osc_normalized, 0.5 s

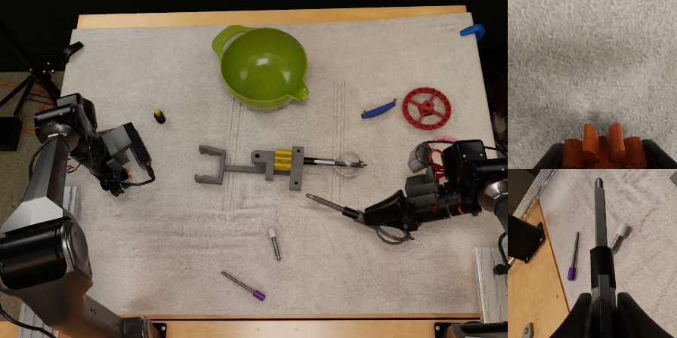R 208 -131 132, -6 90 -42, 62 -30 -72, 14. L 327 358 38, 0 -10 -100, -87 -49 5, 40. Camera -33 17 968, 37 6 -93, 0 -100 -7

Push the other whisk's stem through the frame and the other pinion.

[0.000, 0.000, 0.000, 0.000, 0.000, 0.000, 1.00, 0.149, -0.163, 0.013, -0.478, -0.247, -0.056, 1.00]
